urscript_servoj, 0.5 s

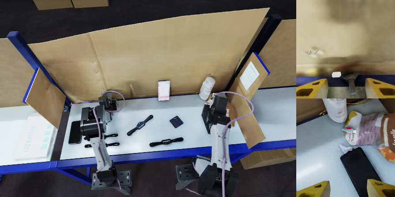R joints -21 58 48 -36 1 1, 275 -342 179, 64 -27 -72, -39 -92 0, 37. L joints 4 120 52 36 4 2, 503 258 12, 85 0 -53, 0 -100 0, 38. Camera -158 28 970, 57 -3 -82, -8 -100 -2
servoj([-0.3750, 1.0120, 0.8297, -0.6223, 0.0192, 0.0164]) # right
rq_move(154) # right
servoj([0.0763, 2.0950, 0.9147, 0.6254, 0.0626, 0.0398]) # left
rq_move(153) # left

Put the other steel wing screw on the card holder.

servoj([-0.3801, 1.0075, 0.8609, -0.6502, 0.0023, 0.0033]) # right
rq_move(153) # right
servoj([0.0743, 2.1041, 0.9142, 0.6096, 0.0643, 0.0365]) # left
rq_move(155) # left
